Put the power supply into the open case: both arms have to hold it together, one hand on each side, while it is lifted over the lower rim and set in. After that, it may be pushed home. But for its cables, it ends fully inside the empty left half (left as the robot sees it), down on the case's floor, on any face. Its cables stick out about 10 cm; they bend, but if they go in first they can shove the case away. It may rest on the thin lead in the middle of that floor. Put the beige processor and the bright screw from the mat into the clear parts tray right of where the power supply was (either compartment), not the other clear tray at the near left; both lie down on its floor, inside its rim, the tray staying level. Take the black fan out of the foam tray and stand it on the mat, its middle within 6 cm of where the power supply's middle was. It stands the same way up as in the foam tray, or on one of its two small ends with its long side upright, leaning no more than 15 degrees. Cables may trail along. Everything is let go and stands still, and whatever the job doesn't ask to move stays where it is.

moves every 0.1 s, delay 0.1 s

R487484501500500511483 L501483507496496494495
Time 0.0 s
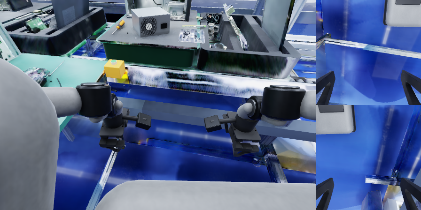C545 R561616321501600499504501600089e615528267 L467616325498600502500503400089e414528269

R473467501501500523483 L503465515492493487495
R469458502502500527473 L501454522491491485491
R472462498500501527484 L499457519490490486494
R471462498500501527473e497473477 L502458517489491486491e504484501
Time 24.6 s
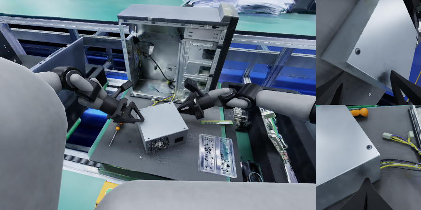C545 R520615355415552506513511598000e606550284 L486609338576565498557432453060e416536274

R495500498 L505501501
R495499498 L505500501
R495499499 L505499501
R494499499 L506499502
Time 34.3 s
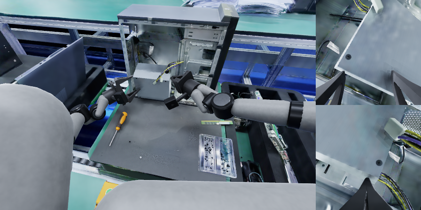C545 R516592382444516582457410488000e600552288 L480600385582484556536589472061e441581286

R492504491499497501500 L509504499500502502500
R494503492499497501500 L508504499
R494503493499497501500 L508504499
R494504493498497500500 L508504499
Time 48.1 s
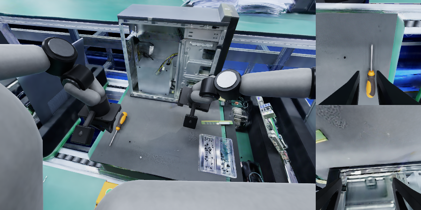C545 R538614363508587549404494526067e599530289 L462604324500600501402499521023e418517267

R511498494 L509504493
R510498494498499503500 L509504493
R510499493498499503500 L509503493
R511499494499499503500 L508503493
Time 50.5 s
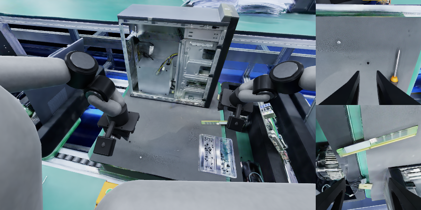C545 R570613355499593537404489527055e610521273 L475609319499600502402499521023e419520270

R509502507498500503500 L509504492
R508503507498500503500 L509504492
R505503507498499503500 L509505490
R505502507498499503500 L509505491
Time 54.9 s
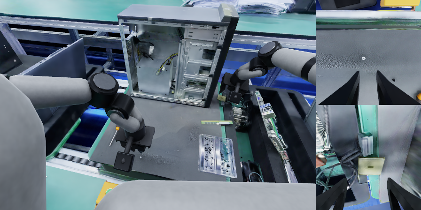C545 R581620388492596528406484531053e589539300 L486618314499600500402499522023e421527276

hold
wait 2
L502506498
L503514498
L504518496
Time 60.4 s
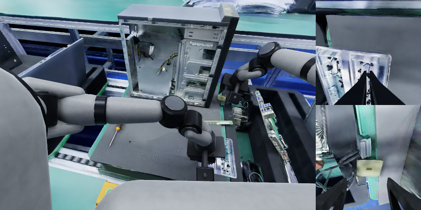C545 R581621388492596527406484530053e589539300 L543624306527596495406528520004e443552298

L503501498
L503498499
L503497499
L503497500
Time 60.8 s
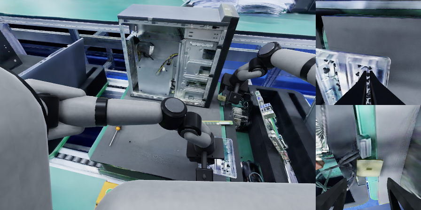C545 R581621388492596527406484530053e589539300 L543625306527596495406528520004e444553298

L503497500
L503496500
L502496500
L501497500
L501498500
L501498500
L501498500
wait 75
R499504502
R498509503
R496513503
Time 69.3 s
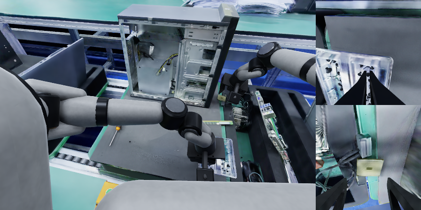C545 R581621388492596528406484530053e588540300 L544625306528596494406528520004e444553298

R495515502499499502500
R496511501
R496509499
R496507498
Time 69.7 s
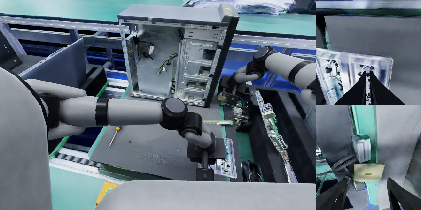C545 R580625390491596528406482530053e585543302 L544625306528596494406528520004e444553298

R499507499
R500504499499500500494
R499503498499500500494
R498501498
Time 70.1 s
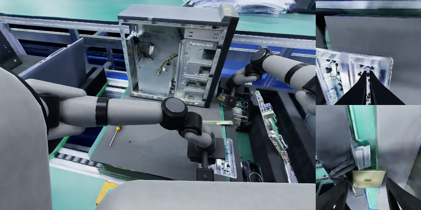C545 R580627390491596528406482530049e584544303 L544625306528596494406528520004e444553298

hold
hold
hold
R501499500500500500483 L499499500500500499514
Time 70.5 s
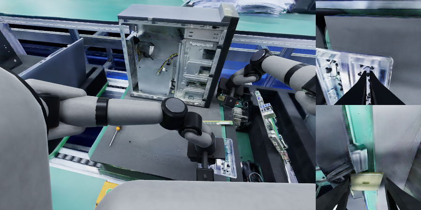C545 R579627389490596527406482530047e584544303 L544625306528596494406528520004e444553298

R501499500500500500483 L499499500500500499510
R501500500500500500491 L500499500500500500507
R500500500500500499492
R501500500500500499492
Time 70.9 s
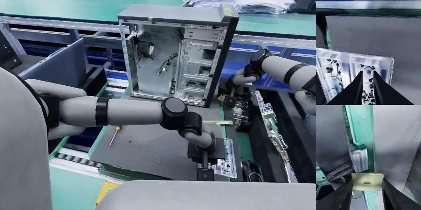C545 R579627389490596527406482530039e584544303 L544625306528596494406529520014e444553298

hold
R500493499 L499494500
R501488498 L500488500
R504484497 L500485500
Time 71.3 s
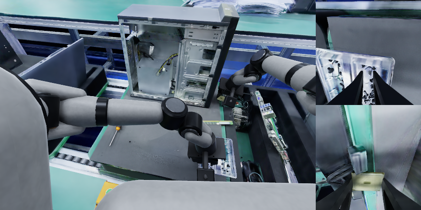C545 R579627388490596526406482529039e584543302 L544624305529596494407530521013e444553298

R506480500 L499483504
R505480501 L498484503
R503484497 L494487503
R501487491 L490489504
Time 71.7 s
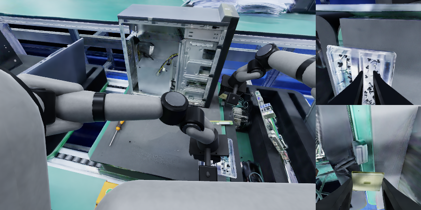C545 R579622387490596526406482529039e588540300 L544619305529595493407530521013e443550298

R503488489 L487490506
R506487489 L488489505500499502500
R505488490 L489489504
R502489489 L489488504
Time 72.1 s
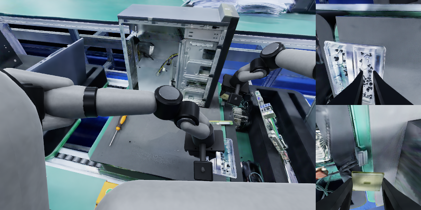C545 R578619382490596526406482529039e594536295 L540615306528596493406529520013e440547297

R503491493 L492492503
R502493492 L490495504501500502500
R501496489 L488496504
R500497486 L485495505
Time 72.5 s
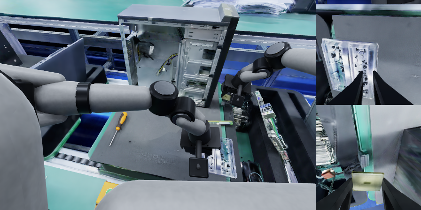C545 R578617378490596527406482529039e598532292 L537613307527596494406528520013e437544295

R501496487 L485495505501499502500
R501495487 L485495505
R500496486 L486495504
R500497486 L486495505500500501500
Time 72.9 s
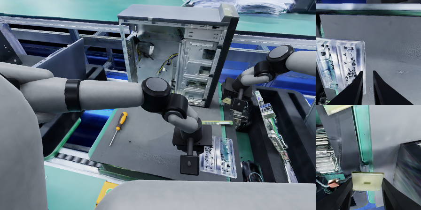C545 R577616372490596527406482529039e602530287 L531613308524597495405525520013e434541293

R502496488 L489494504
R501496488 L489494504501500501500
R500496488 L488495504
R499497486 L487494504
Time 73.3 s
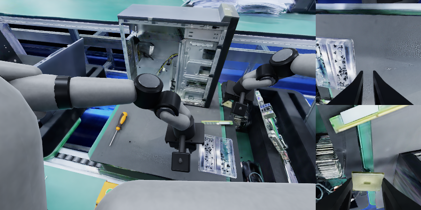C545 R576616367490596527406482529039e605527283 L525612310522597495405523521013e432538291

R499496486 L487494505500499501500
R500496486 L487494505
R500496486 L487495505
R500497486 L486495505501500501500
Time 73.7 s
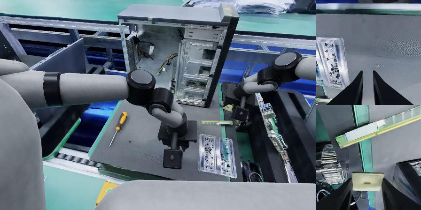C545 R574616361490596527406482529039e607525280 L520611311521598495405521521013e429535289

R500497488 L489495504
R500496488 L489494504501500501504
R499496487500501498490 L488494504
R498497486 L487494505
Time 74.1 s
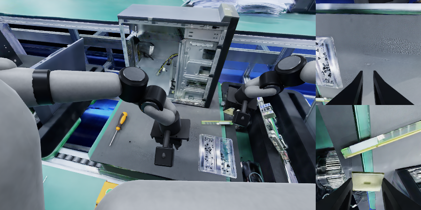C545 R573616356491596527406483529039e609523276 L515610312519598496404519521015e427533286

R497497486500500498490 L487494505500499500500
R498497486 L487495505
R499497486 L487494505500499501500
R499497487500500498490 L487494505
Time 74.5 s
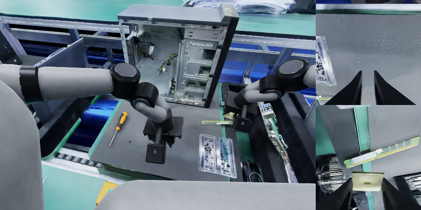C545 R571615350492596526405484528038e610521273 L510609313518598495404519521016e425530284

R500497488 L488495505501500501500
R498496489500500498490 L487496506
R498497487500500497490 L487495505501499501500
R498497486500500497490 L485495507
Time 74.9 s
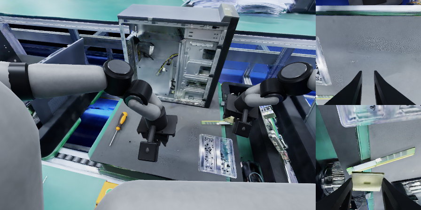C545 R570615345493596526405486528038e611519270 L506608314517598495404518521016e424528282

R497497486500500497490 L485495506501499502500
R498497488501500497490 L485495506
R497497488501499497490 L485495507
R498497487500499497490 L485495507501500501500
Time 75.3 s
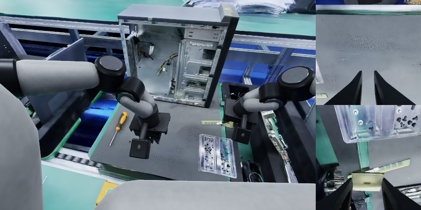C545 R567615339495597525404488527038e612517268 L500607315515599496403515521016e423526279

R499496489500500497490 L487496506
R499496489501500497490 L488496506501500501500
R498497488501500497490 L486495506
R497498486500499496490 L485495506501499502500
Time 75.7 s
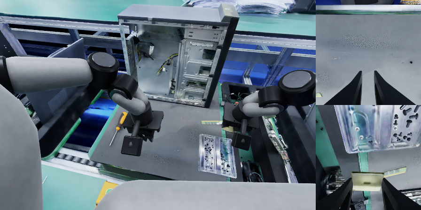C545 R565614334497597525404491526038e612516265 L495606316514599496403514522016e422524277

R497497487500499496490 L485495507
R497497488500499497490 L485495506
R497497488501500497490 L485495506501499501500
R498497488501500496490 L485495507502499502500
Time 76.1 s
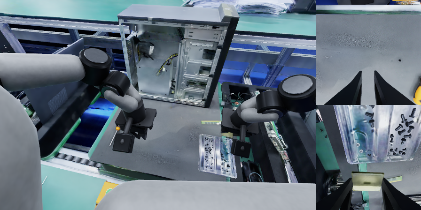C545 R563614329500597524403494524038e612515263 L490605318512599496403512521016e421522275

R497497488500499497490 L487495506
R499500493 L487495506501500501505
R501503496 L485495506501500501505
R501505496500500498490 L484495507
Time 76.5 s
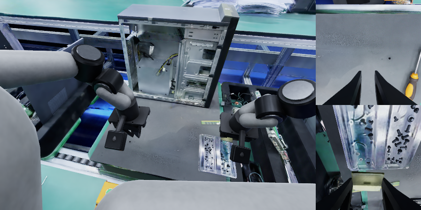C545 R562614325502597524403497523038e612514262 L485604319510599497403510522019e420521273

R499505495 L484495506501499501500
R498506494 L484495506
R497507493500500498490 L485495506501500502500
R498507494 L484495507
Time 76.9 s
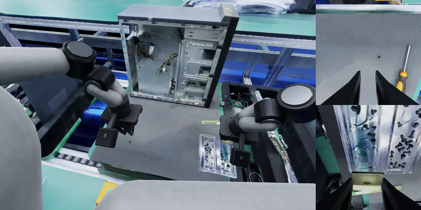C545 R562617324504597524403498524038e612515262 L479603320508600497403509522020e419520271

R497504495 L489496505
R499503498 L488496505
R499504499 L487495505501499501500
R500506499 L483495506
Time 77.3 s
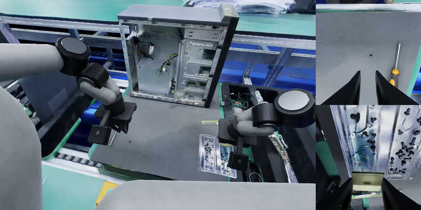C545 R561618322505597524403499523038e612516263 L474602322507600498403507522020e419519270

R500506499 L484495505501500502500
R499505500 L484495506
R500506500 L485495505
R501506501 L485495506501499501500
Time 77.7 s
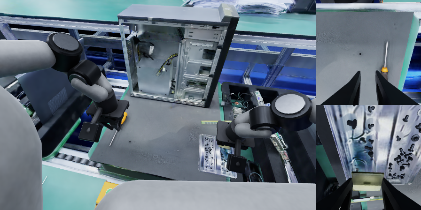C545 R560620322505597524403499523038e612517264 L468601323505600499403505522020e418518269

R502504500 L488497505
R501503500 L490497504
R500502500 L490496503500500501500
R500502501 L489496504
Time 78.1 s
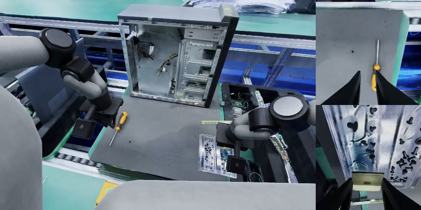C545 R561622322505597524403500523038e612518265 L464600325504600499402504522020e418517268

L491497504
R501501501 L492496504
L492497503501499501500
R501501501 L492497503
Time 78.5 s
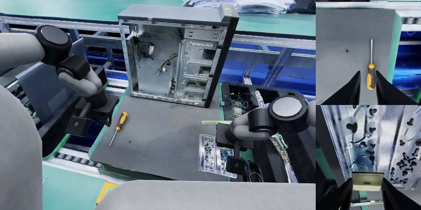C545 R561622322505597524403500523038e612518265 L461599326502600499402503522020e418517267

R500501500 L493497503
R500501500 L493497503
L493497503
R500500500 L494497503
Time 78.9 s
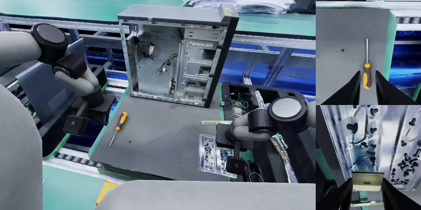C545 R561623322505597524403500523038e612518265 L459598327502600500402502522020e418516267

R500501500 L494498502
L494498502500500501500
L493498502
L494498503
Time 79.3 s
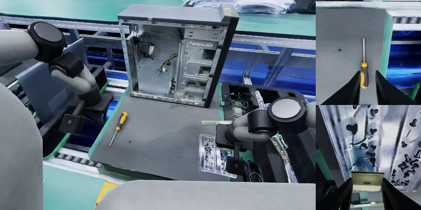C545 R561623322505597524403500523038e612518265 L457598327501600500402501522020e417516266

R500500500 L494497503
L494498502
R500500500 L495498502
L497499502
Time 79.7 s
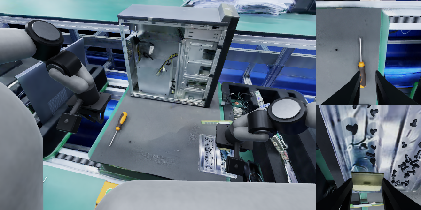C545 R561623322505597524403500523038e612519265 L455597328500600500402500522020e417516266

hold
hold
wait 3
R500499501500499500514
R500499500500499500510
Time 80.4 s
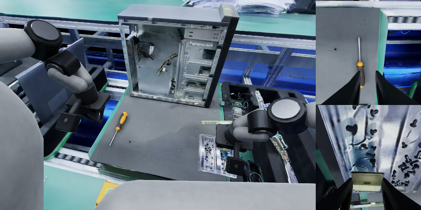C545 R561624322505597524403500523039e612519265 L454597328501600500402501522020e417516266

R500499500500500500507
hold
hold
hold
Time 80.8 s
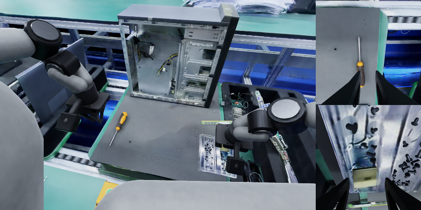C545 R561624322505597525403500523047e612518265 L454597328501600500402501522020e417516266

R500493499
R500487499
R501488500
R501486499
R503484498
R503482498
